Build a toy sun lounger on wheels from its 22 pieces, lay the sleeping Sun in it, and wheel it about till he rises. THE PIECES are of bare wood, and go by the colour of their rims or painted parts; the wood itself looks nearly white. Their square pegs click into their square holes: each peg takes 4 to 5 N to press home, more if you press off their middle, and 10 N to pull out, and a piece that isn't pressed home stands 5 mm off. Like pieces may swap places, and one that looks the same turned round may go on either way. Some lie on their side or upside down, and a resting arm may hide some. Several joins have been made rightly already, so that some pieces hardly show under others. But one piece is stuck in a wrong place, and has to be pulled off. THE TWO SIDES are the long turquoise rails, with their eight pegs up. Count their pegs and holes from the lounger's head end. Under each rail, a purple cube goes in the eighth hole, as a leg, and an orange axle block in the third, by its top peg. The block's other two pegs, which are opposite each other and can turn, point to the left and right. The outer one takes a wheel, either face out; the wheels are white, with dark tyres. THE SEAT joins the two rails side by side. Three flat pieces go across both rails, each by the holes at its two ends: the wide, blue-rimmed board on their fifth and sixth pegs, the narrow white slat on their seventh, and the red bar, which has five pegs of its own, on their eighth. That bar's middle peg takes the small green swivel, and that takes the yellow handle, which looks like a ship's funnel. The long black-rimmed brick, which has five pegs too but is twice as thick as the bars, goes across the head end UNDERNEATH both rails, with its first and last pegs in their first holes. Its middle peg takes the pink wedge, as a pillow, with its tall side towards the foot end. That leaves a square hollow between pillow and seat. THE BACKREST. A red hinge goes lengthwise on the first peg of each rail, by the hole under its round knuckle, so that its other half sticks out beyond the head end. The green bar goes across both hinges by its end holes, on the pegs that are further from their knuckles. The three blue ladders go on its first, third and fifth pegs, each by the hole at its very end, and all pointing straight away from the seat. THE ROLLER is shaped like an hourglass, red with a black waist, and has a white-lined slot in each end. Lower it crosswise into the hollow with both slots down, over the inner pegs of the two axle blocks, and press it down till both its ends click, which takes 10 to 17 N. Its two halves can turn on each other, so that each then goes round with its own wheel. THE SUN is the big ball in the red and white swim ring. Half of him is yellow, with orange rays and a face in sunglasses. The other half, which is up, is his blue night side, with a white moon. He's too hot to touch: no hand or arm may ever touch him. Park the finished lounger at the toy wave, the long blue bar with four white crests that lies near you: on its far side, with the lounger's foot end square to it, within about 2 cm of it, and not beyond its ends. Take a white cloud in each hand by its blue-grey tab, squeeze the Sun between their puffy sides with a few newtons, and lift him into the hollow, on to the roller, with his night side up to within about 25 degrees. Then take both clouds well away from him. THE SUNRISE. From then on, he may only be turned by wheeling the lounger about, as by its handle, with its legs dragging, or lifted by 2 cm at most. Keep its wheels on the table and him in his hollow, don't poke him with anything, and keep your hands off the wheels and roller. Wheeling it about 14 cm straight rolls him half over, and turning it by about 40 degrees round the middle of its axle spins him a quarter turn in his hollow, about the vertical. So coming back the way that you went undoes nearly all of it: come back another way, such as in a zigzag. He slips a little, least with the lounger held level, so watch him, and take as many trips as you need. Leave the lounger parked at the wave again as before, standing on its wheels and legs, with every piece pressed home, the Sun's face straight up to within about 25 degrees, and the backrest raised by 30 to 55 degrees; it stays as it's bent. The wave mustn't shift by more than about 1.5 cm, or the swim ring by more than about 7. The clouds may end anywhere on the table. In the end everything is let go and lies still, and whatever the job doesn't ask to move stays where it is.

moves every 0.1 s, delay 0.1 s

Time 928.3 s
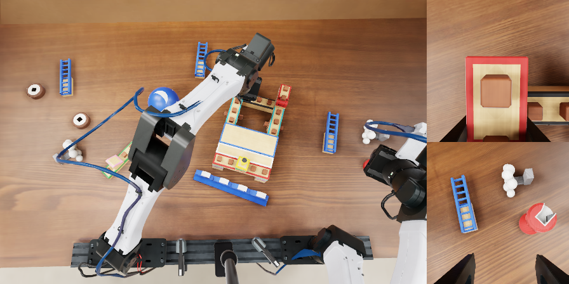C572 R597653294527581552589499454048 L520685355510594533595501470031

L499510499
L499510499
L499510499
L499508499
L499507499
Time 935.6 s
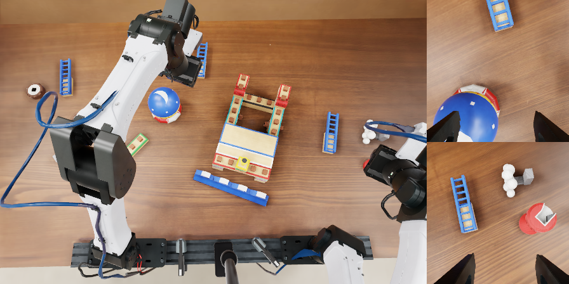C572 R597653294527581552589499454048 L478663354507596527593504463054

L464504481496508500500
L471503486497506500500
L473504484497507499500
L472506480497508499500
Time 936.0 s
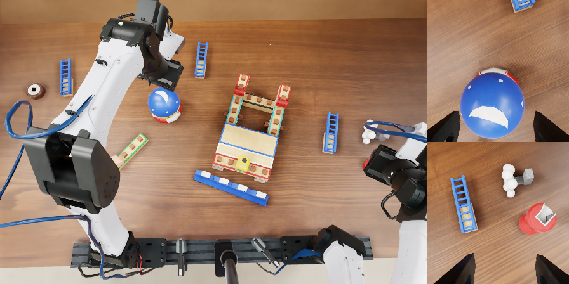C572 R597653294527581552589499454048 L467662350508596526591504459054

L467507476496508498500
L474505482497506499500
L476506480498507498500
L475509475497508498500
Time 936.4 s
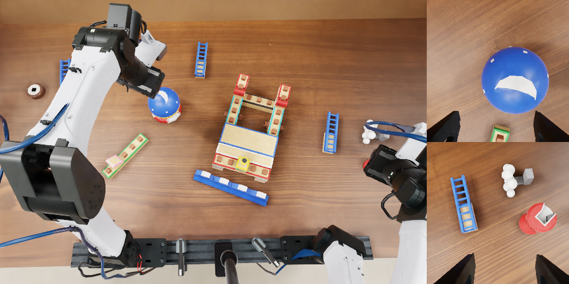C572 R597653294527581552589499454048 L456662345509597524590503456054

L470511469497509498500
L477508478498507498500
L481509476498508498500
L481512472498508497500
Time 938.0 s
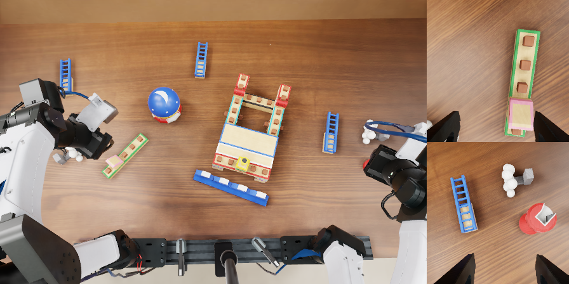C572 R597653294527581552589499454048 L427672311516596524581501441054

L502520473500506495500
L503517476500506495500
L505514482500506495500
L506513485501505496500
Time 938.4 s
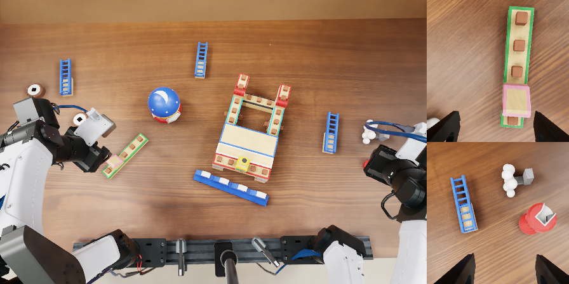C572 R597653294527581552589499454048 L425676304518595525579501438054

L506513487501504496500
L506513486500503496500
L507512486499503495500
L507512487499503495500
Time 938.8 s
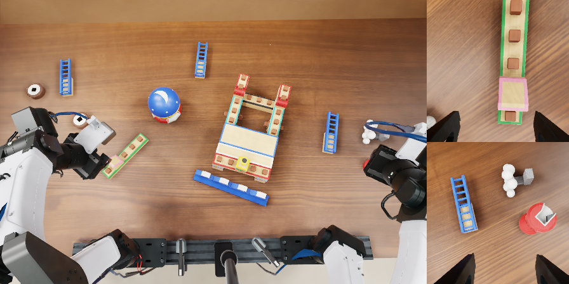C572 R597653294527581552589499454048 L425678302518595526577503437054

L507511488499503496500
L507511489499503496500
L507509491499502496500
L507508493499502496500
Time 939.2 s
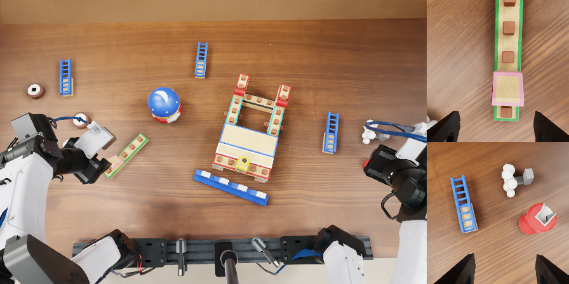C572 R597653294527581552589499454048 L425680299519595526576503435054

L507507494499501495500
L507507494499501495500
L507507494498501495500
L508507494498501496500
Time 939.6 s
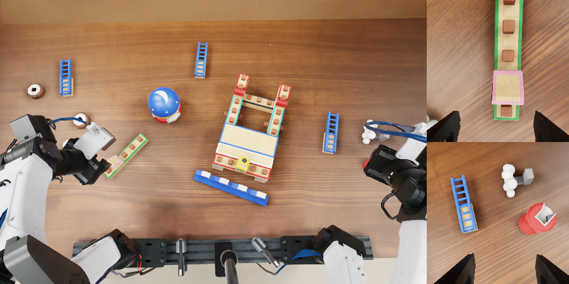C572 R597653294527581552589499454048 L425680299520594527576503435054

L507506495498501496500
L505505496499501497500
L503503498
L501502499
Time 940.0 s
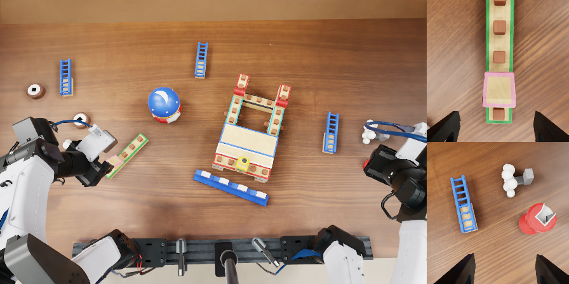C572 R597653294527581552589499454048 L426681298522594526575500434054

hold
hold
hold
hold
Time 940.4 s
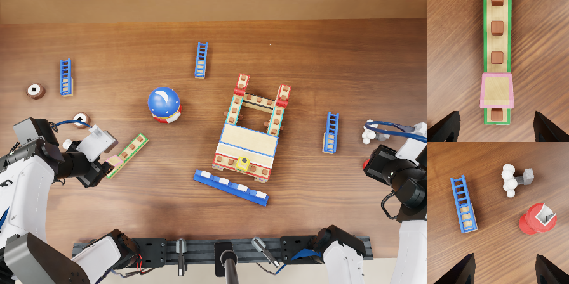C572 R597653294527581552589499454048 L426681298523594526575500434054

hold
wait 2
L505508503498499500500
L510514506497499500500
L510515505497499499500
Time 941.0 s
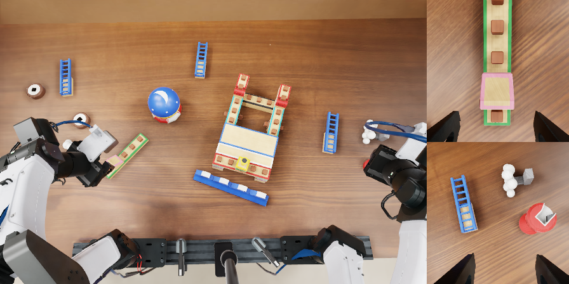C572 R597653294527581552589499454048 L427682299523594526575499434054

L507516500497499500500
L503516500
L503515499
L503514498
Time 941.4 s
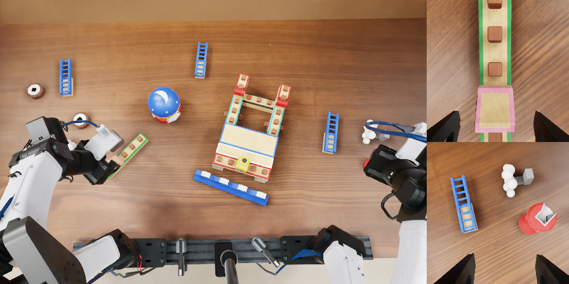C572 R597653294527581552589499454048 L429687300524594525575498434054

L502512498
L501512499
L501511499
L500508500500499501500
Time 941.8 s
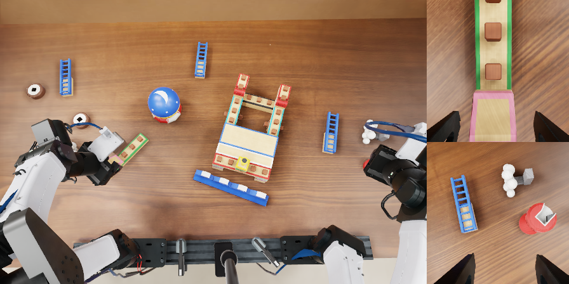C572 R597653294527581552589499454048 L429690300525594525575498434054

L499506502501499502500
L499504502
L500503500
L501503499
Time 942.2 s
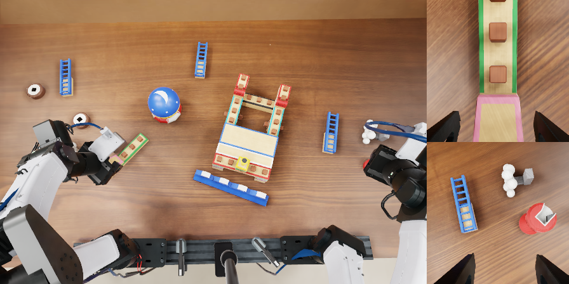C572 R597653294527581552589499454048 L428691301524594526575500434054

L501502499
L501502499
L501502499
L500502500
hold
L499501500499500501460
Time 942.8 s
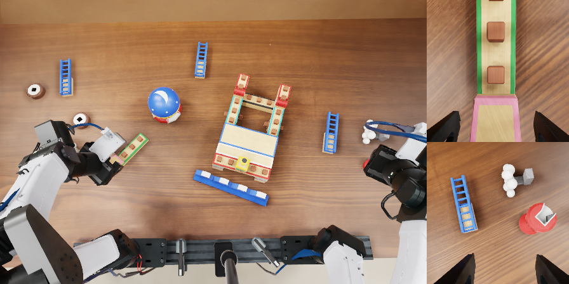C572 R597653294527581552589499454048 L429692301523594526575500434054

L500500500499500500460
L500500500500500500467
L500500500500500500470
L500500500500500500470
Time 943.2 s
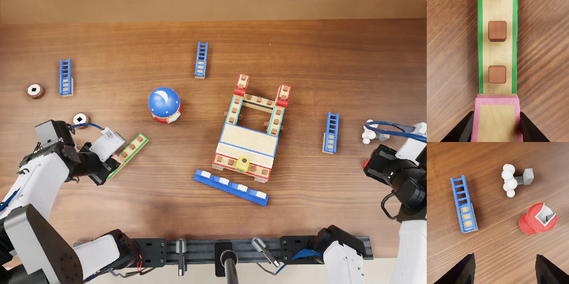C572 R597653294527581552589499454048 L429692301523594526575500434031

L500500500500500500470
L500495500
L501491500
L500482501
L499474503
L497469507503501502490
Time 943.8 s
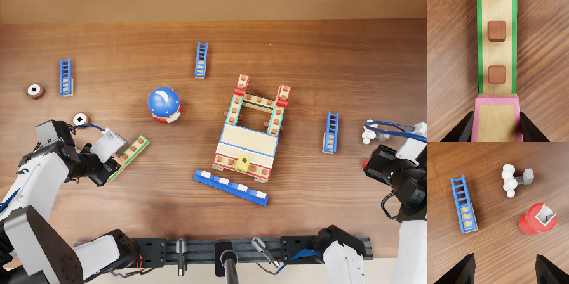C572 R597653294527581552589499454048 L430691297525595520575494434031

L494466513506501503490
L494472513507500503490
L495480511507500502490
L496486509506500502490
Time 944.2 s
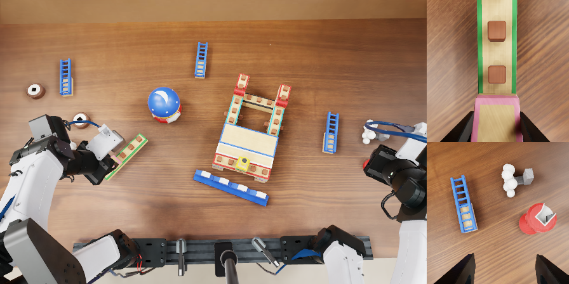C572 R597653294527581552589499454048 L430685299524595522575496434031

L496487509505500502490
L497487508505500501490
L497487508505500501490
L497489508504500501490
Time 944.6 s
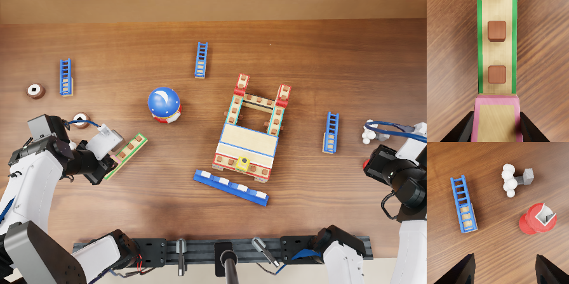C572 R597653294527581552589499454048 L429684299524595522575497434031

L498493506503500501490
L500496503
L501498501
hold
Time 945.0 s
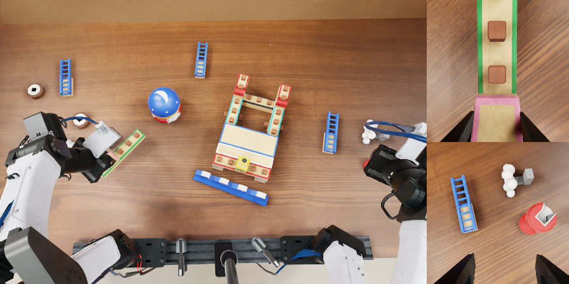C572 R597653294527581552589499454048 L429682300522594525575500434031

hold
hold
R495500506501495500509 L504489506501496497490
R491499512503490500509 L508479512502492495490
R486498519504484499500 L512469519504487493490
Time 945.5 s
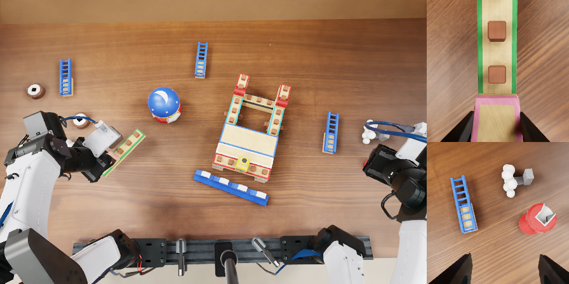C572 R597653294527581552589499455054 L429681301523594525576499435031

R481499523505480499500 L516466522505483490490
R481502519503481500500 L515473517503484490490
R478502518503480500500 L517474517502483488490
R475503520504477500500 L520473517502482486490
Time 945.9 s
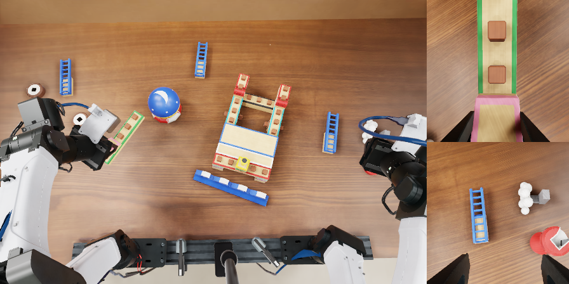C572 R594650300521577561595500468056 L433670307525591533584497446030

R478503516503481500500 L516479514502485489490
R476504515503480500500 L518477515501484487490
R474502517505477499500 L521475517500482484490
R478503513504481500500 L516480514500486487490
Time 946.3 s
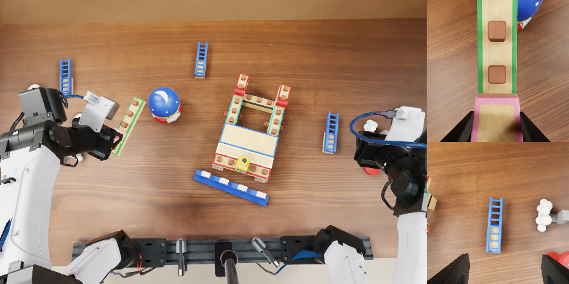C572 R588649307509572569599499488056 L440662313530586540591487460031

R475503512504480499500 L519479513500485485490
R472501515505478499500 L522477514500484484490
R468499517507474498500 L528472517500483481490
R466499516507473498500 L529469518500482478490
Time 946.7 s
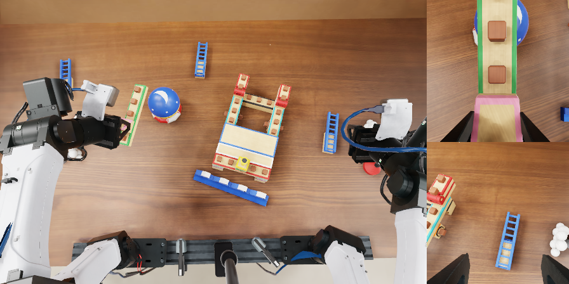C572 R583648312499568573600496504056 L446656317536582544593475471031

R464499513508472497500 L530471516498483477490
R463498512509472497500 L531473514496483476490
R463498510509473497500 L532474512495484475490
R463497508509473497500 L532474510494485475490
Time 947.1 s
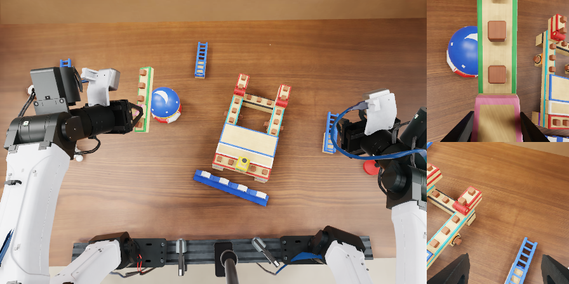C572 R575645317484561578596490528056 L456647322545574550589456486031

R463498506510473497500 L532475507493486475490
R463497505510473497500 L533476506492488474490
R463497502511473497500 L533478504491489474490
R463496501511473497500 L533480502490490474490
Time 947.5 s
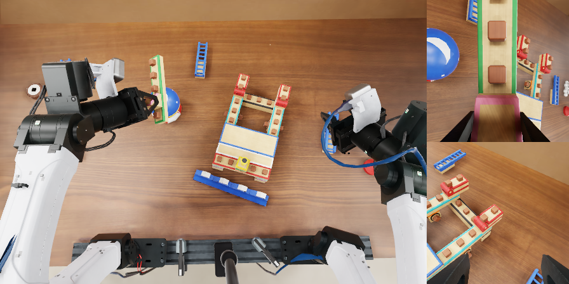C572 R566643321467553578586482548056 L467640324556564553576435499031

R462496499512473496500 L533482499488491475490
R462497498512474496500 L532485496486492475490
R463497495512474497500 L532490494484493475490
R465497494512474497500 L532494492483494476490
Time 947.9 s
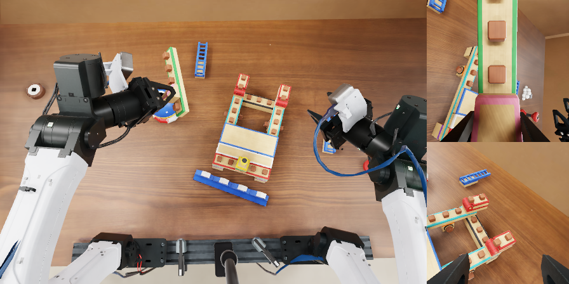C572 R557640323451544575571470563056 L478632325567553553558419509031

R465497492513474497500 L531500489480496476490
R465496491514474497500 L530504487478497477490
R465496488514475498500 L529506485478498478490
R466497487514475498500 L530507483477499479490
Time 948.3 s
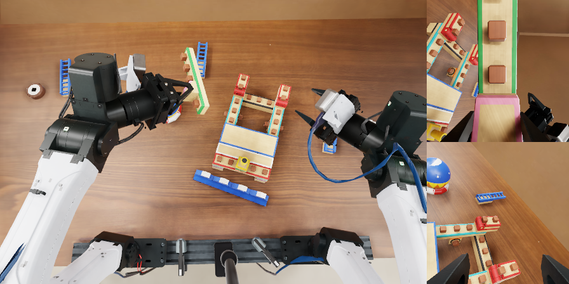C572 R548637323437536569554456572056 L488628323577542548536409522031

R467498485514475498500 L529509482476500480490
R468498484514476498500 L527510481476501480490
R469498482515476499500 L524515481476501482490
R470497481515476499500 L522518481476502485490
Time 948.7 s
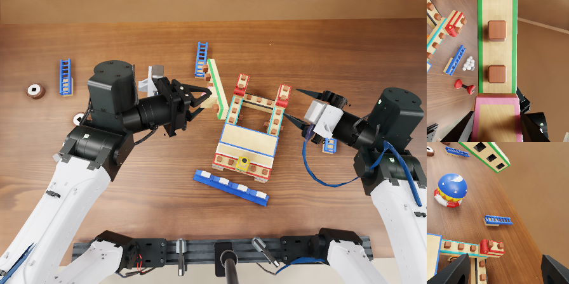C572 R539634321424527559536442573056 L499627318586532540517409537031

R471498479515476499500 L517520483479502488490
R472498478515476500500 L513520486482502491490
R473499477516477500500 L507518491486500495490
R476500477514478500500 L503516494491500498490
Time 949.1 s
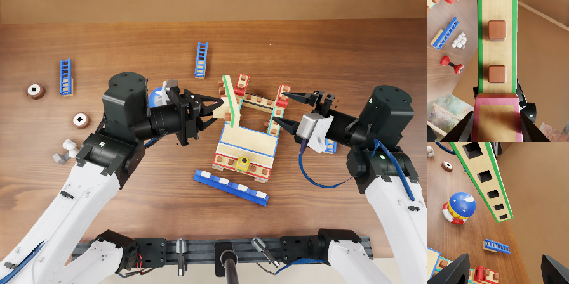C572 R531632317413519546520429567056 L504629314591526533506414551031

R482502481509483501500 L500513497494499499490
R484502484508486501500 L500513498496500500490
R485503486507488501500 L499513498
R485504487505489501500 L499512498
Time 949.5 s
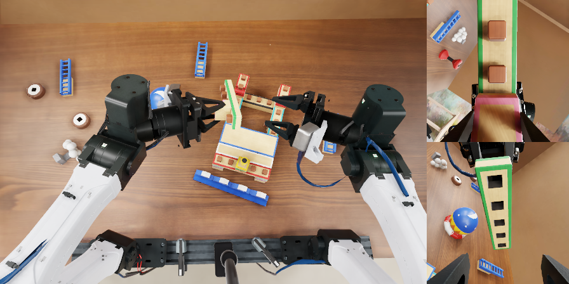C572 R526630313407514535510420559056 L505629313591526532504417555031

R488505489502491501500 L499511499
R489506491501493501500 L500506500
R489506493500494501500 L500504501
R488507493499495500500 L500503501
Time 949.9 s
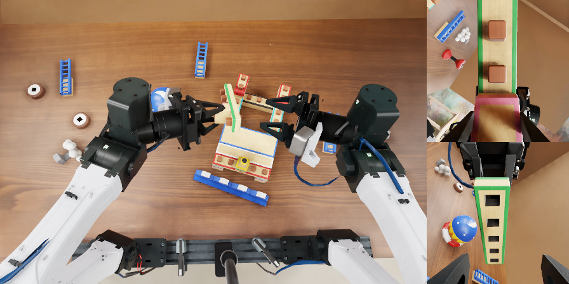C572 R523629312405512530507417555056 L505631312591527531505418556031

R488508494498496500500 L500503501
R491507495498497500500 L500502501
R495508497497498500500 L500502501
R497508498497499500500 L500502501
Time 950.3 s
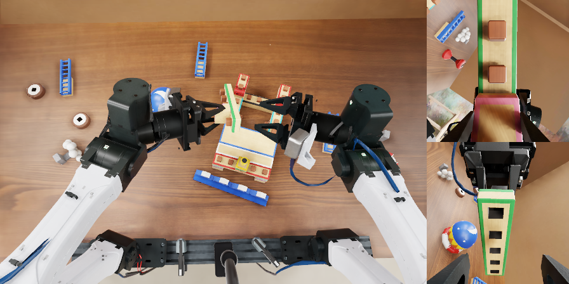C572 R521629311404511526505416554056 L505632312591527531505418556031

R498507498497499500500 L500502501
R498507498497499500500
R498507498497499500500
R498506498
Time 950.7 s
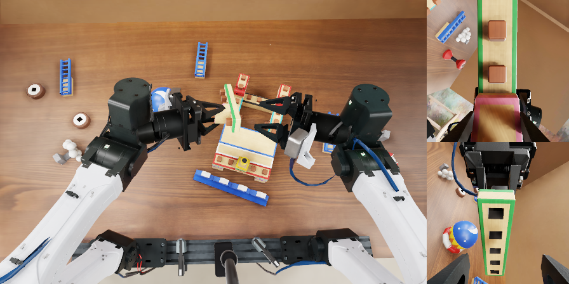C572 R521630311404512526505416554056 L505632312591527531505418557031

R498504498
R499502499
hold
hold
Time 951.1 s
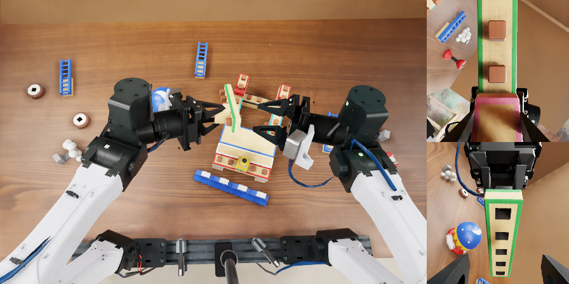C572 R520631310404512525504417555056 L505632312591527531505418557031

hold
R496504501498501501500
R491508503496501501500
R489508505494501501500
R490506506495502500500
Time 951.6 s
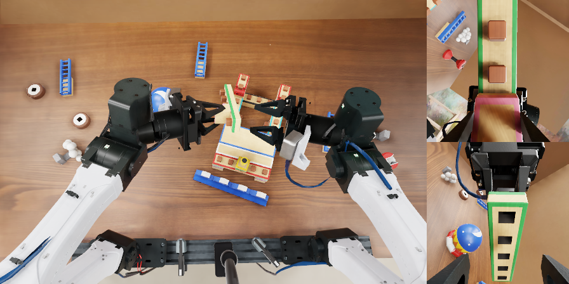C572 R517633311404512524504418557056 L505632312591527531505418557031

R489499507498503500500
R488495508501503500500
R492495508
R493496508
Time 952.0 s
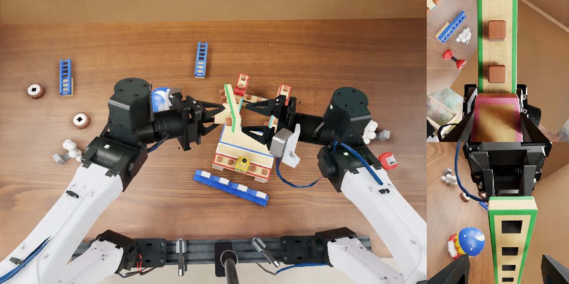C572 R514634311404512524504419558056 L505632312591527531505418557031

R493495508
R492494507
R492494507
R492493507
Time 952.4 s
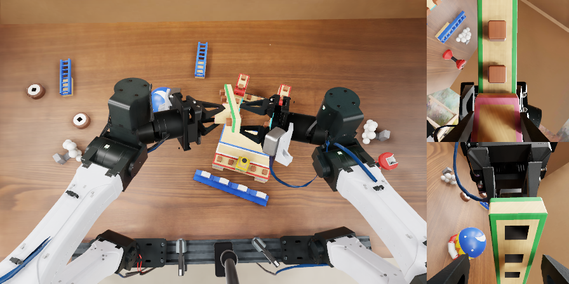C572 R511635312404513524504419559056 L505632312591527531505418557031

R493493507
R495492506503501501500
R496491504504501501500
R497491503503501501500
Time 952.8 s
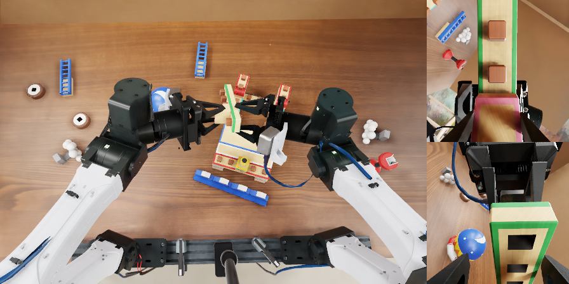C572 R509635313404513525504419559056 L505632312591527531505418557031

R499492503
R500493504
R500493504
R500493503
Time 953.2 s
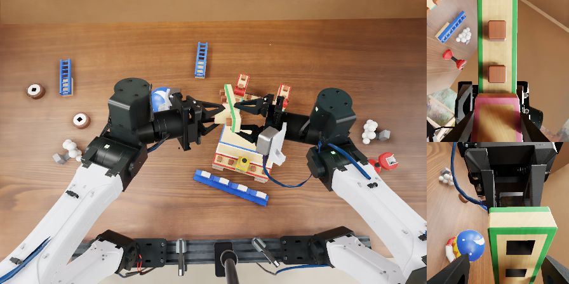C572 R508635313404512525505419558056 L505632312591527531505418557031

R500493503
R500494503
R500494503
R500494502
R500494502
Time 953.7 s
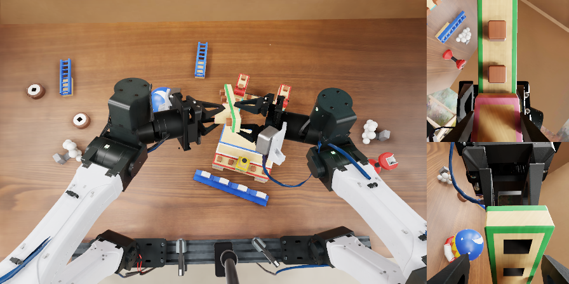C572 R509634313404512526505419558056 L505632312591527531505418557031

R500495501
R500497501
hold
hold
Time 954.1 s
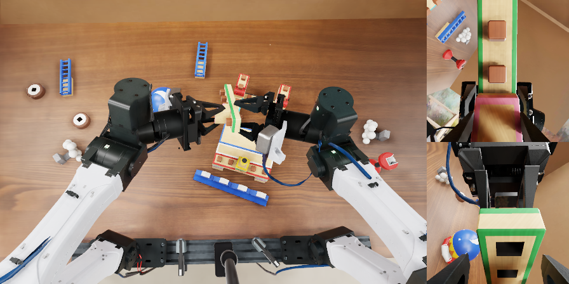C572 R508633313404511526505418557056 L505632312591527531505418557031

R500499500500500500460
R500499500500500500460
R500500500500500500466
R500500499500499500470
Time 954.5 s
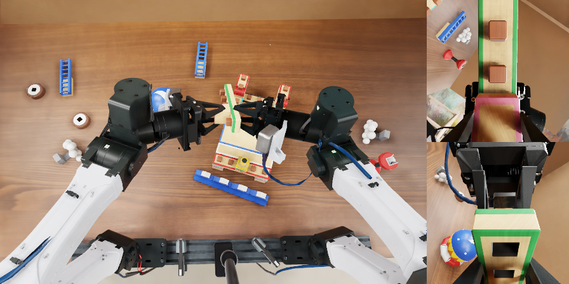C572 R509633314404511526506418557031 L505632312591527531505418557031

R500500499500499500470
R500500499500499500470
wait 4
R503500500 L497499501
R505500500 L494499501
R506501499501499500490 L493499500
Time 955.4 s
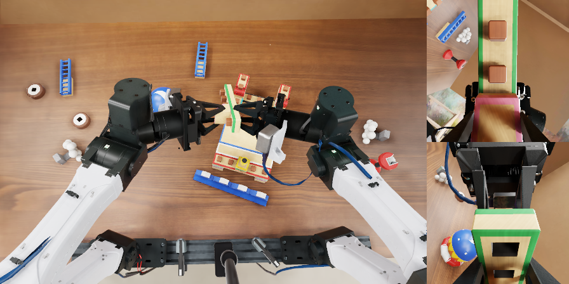C572 R509633314404511526505418557031 L505632312591527531505418557031

R509501500 L490498500
R510502501 L489499501
R511501501 L488498502
R512501502 L487498503502496499490
